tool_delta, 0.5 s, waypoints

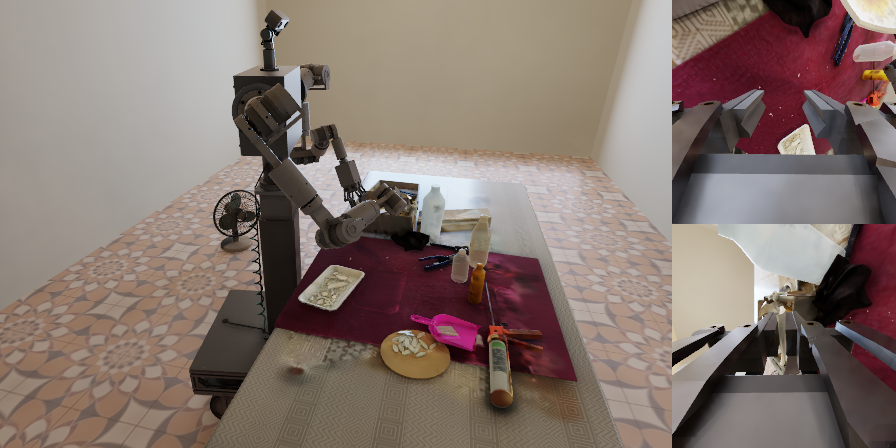R 264 698 1612, 33 50 80, 0 85 -53, 7. L 101 729 1649, 33 88 -34, 61 -47 -64, 45. Base. Camera 910, 0 44 90, 100 0 0

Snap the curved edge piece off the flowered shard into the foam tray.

R500500500500500500493 L500500500500500500501 B502524527
